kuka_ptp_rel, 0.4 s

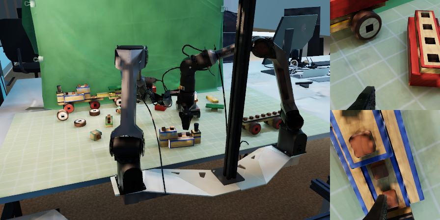R joints 60 109 -83 -3 66 -5, 202 26 78, 5 -1 -100, 91 -41 5, 90. L joints -21 113 -59 21 -27 -13, 478 78 82, 77 -48 -42, -54 -84 -3, 96. Camera -689 424 499, 88 -31 -36, -33 -94 0

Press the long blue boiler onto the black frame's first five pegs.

R: PTP_REL {A1 2.92, A2 2.44, A3 -2.13, A4 0.48, A5 0.28, A6 -4.79}
R: GRIP(89.5)
L: GRIP(96.7)
